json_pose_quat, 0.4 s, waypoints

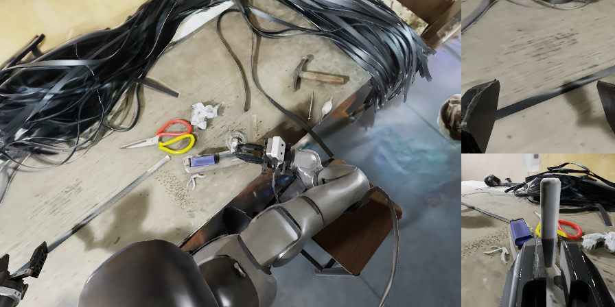R 186 -226 82, 75 66 5, 66 -75 1, 12. L 290 276 116, 71 -33 -62, -36 -93 9, 80. Camera 49 -93 711, 22 -18 -96, -63 -77 0
{"right": {"position": [0.186, -0.226, 0.082], "rotation": [0.252, -0.644, -0.244, -0.680], "gripper": 0.012}, "left": {"position": [0.290, 0.276, 0.116], "rotation": [0.119, 0.888, -0.148, 0.420], "gripper": 0.080}}

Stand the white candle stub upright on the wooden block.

{"right": {"position": [0.184, -0.224, 0.080], "rotation": [0.258, -0.646, -0.240, -0.677], "gripper": 0.000}}
